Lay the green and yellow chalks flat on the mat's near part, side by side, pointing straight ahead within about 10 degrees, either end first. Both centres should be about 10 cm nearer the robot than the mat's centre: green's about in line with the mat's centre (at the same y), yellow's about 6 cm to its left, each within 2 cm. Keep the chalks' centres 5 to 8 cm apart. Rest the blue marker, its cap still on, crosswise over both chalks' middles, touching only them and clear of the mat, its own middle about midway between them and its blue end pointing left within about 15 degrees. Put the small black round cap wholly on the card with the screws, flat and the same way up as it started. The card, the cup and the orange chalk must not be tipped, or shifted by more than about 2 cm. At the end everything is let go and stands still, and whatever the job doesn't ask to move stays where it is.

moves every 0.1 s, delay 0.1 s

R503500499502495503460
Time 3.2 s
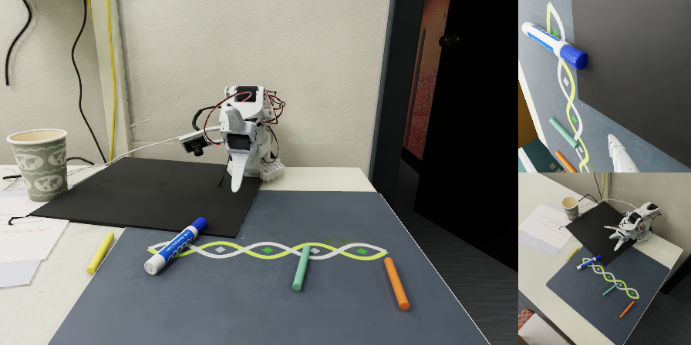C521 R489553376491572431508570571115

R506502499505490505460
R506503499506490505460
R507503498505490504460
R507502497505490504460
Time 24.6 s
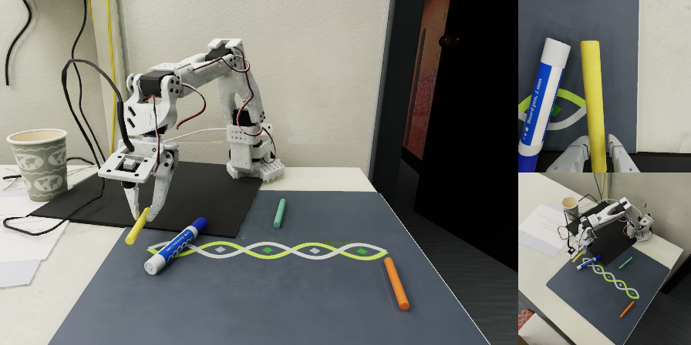C521 R468555355492597477400492502009

R531500499498503497500
R533500501498503496500
R534500502499503496500
R535500504499502496500
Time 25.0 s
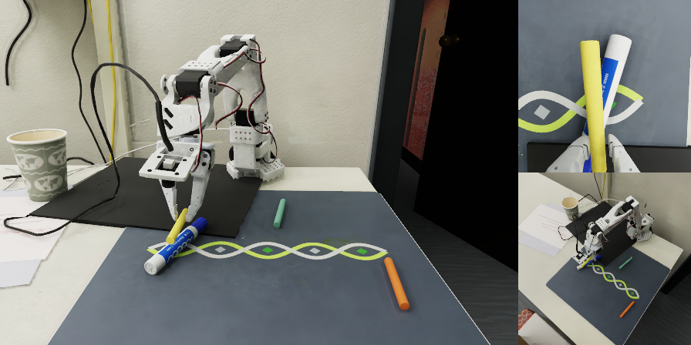C521 R480555355496597476400498508009

R536501506498502496500
R535500508498502496500
R535500509499501496500
R533500510499501496500
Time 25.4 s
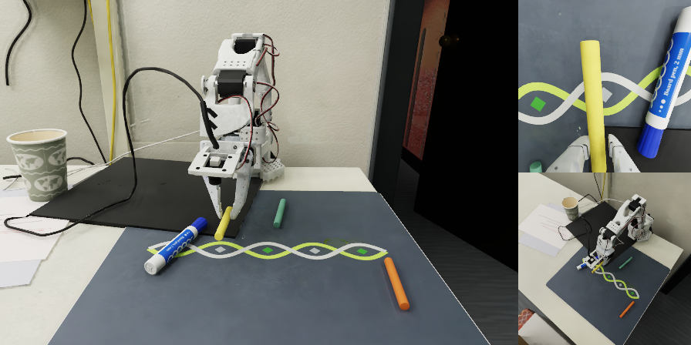C521 R494556358501597475401504512009

R533501512500500496500
R532500514500501496500
R531500515500501496500
R529500516500500496500
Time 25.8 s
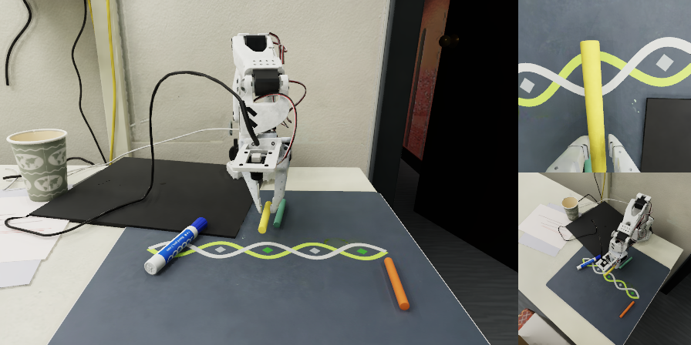C521 R506556364506597475402510515009

R528501518501500496500
R527501519501500496500
R525500519501500496500
R522502520501500496500
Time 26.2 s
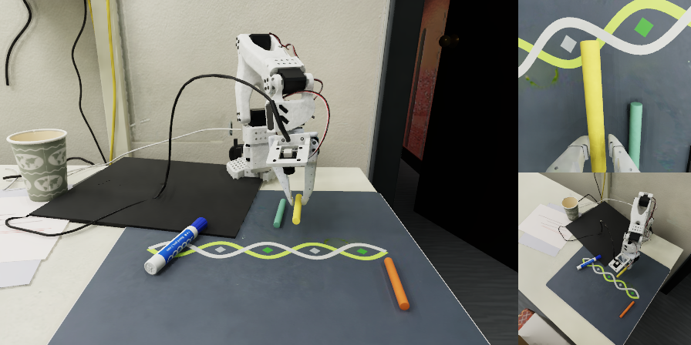C521 R517556371511597477403516517009

R519504519501501496500
R513504514
R509507510501500498500
R507510508501501498500
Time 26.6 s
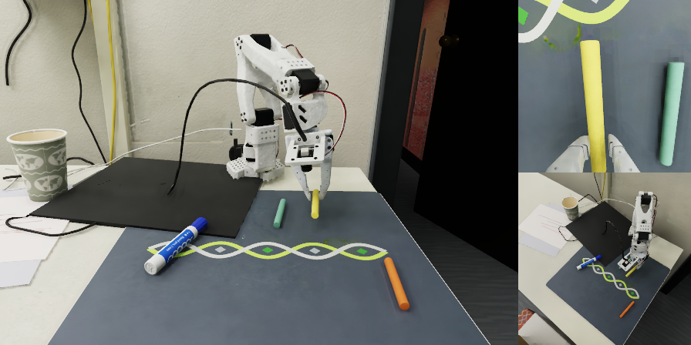C521 R522557376515596477404520518009

R505511508502501499500
R504509506502502499500
R503508504
R501509503
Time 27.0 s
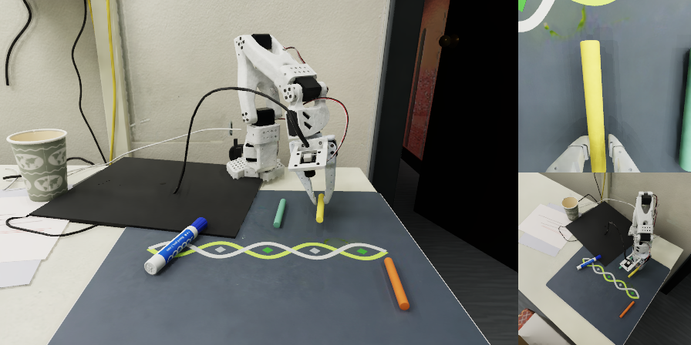C521 R524560378517596476405522520009

R500509503
R500510502
R501508502
R500505503
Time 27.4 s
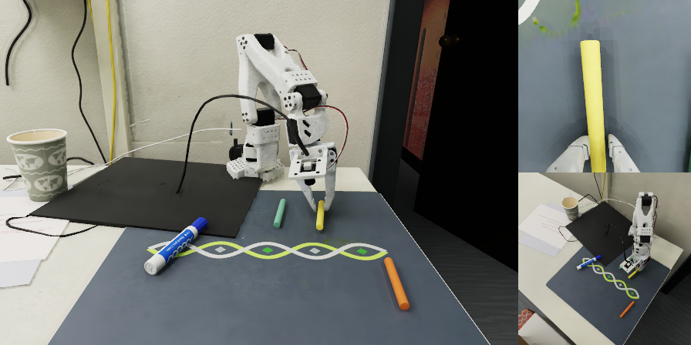C521 R524563378517596477405522520009

R500503502
R501502502
R501502502
R501502502
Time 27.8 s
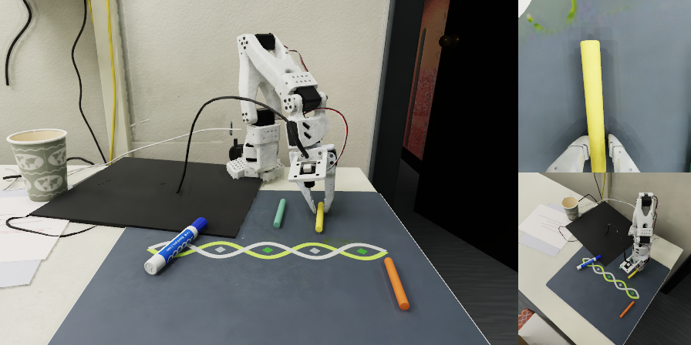C521 R524563378517596477405522520009

hold
hold
hold
hold
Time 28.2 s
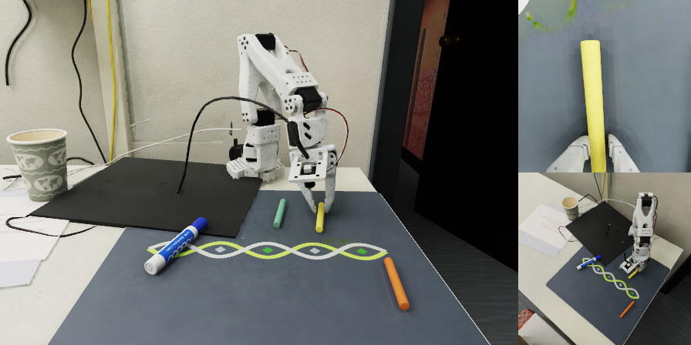C521 R524563378517596477405522521009

R499500501500500500510
R497500501500501500510
R497493501500501500508
R498486501
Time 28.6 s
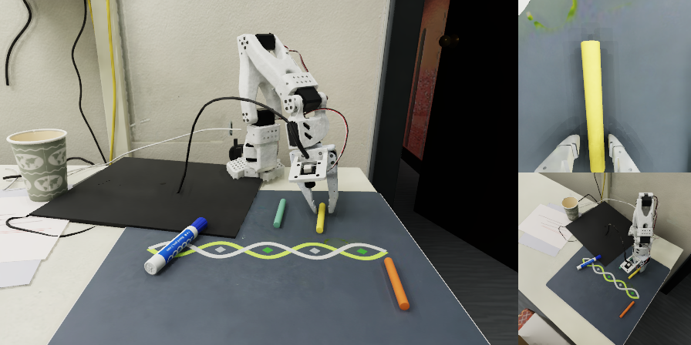C521 R524563379517596478405521521017

R496481496500500501516
R494479489498500500516
R487483482497501501511
R480487476497504502500
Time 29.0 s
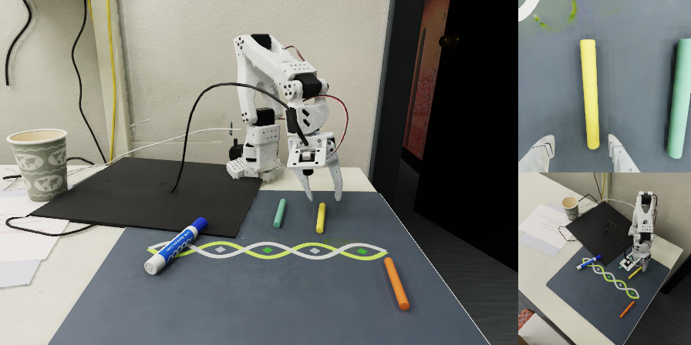C521 R521557377514597479404518520032

R475492474497506502500
R472497476499506503500
R470498478500506503500
R468498479500506503500
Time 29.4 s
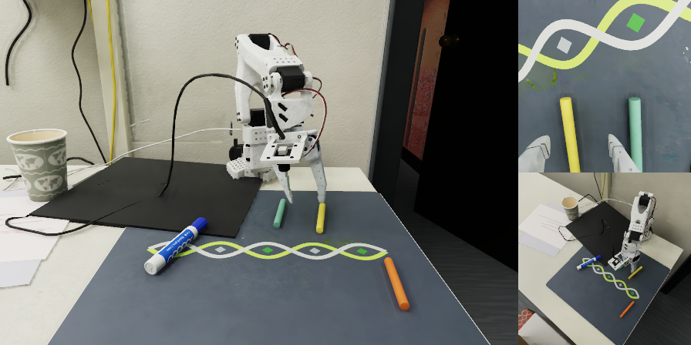C521 R511555367509597475404515525032

R466498481500506503500
R464499482500505503500
R463499484500504503500
R462499486501505503500
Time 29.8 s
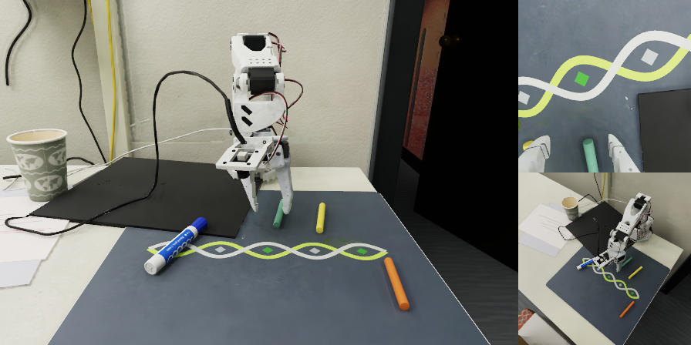C521 R498555360502597475405510530032

R475498491500504502500
R475499493500503502500
R471498493500501503500
R475498495501503502500
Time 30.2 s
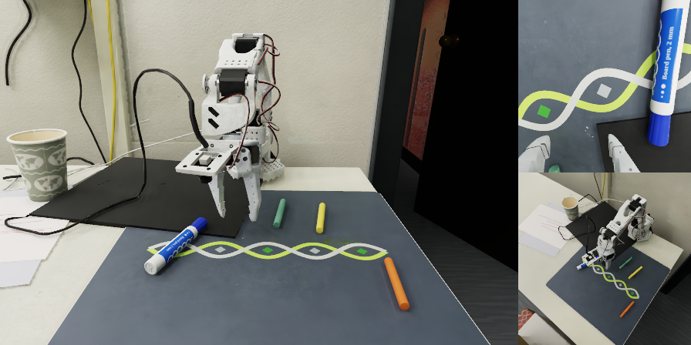C521 R488555357498597476405506532032

R479498496
R480499497501501502500
R480498497
R483498498
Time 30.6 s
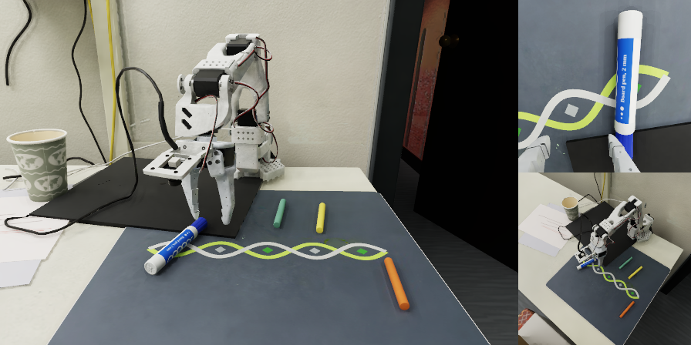C521 R482555355497597477406505533032

R488498499
R490497500
R489498500
R488498500500501501500
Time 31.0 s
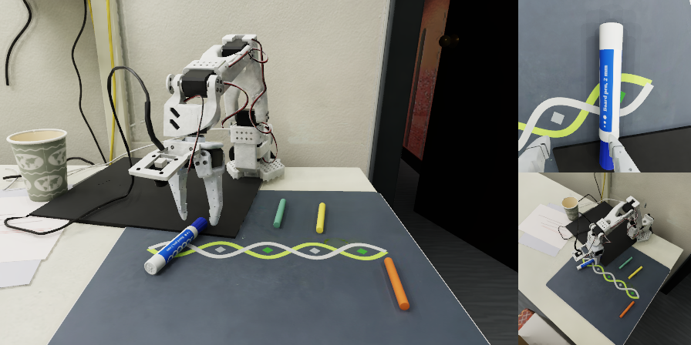C521 R478555355495597477406503534032

R488498500
R488498500
R490498500
R493498500
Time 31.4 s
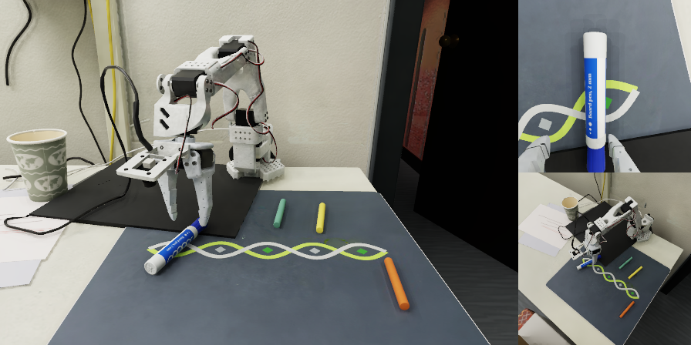C521 R476555354495597478406502534032

R495497500
R496498501
R496497501
R496498501
